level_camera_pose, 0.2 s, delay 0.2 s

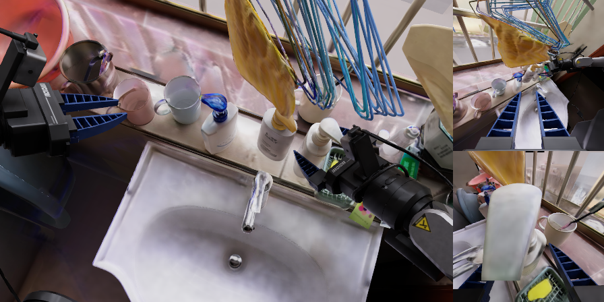R 183 731 275, -53 47 71, 80 0 60, 88. L -166 506 239, 82 47 33, 51 -34 -79, 31. Camera 859, 0 94 33, 100 0 0
R546683319447547571580500560088 L459627310582547533551466421031

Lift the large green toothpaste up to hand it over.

R551682306445552566574493567089 L459627310582547533551466421032
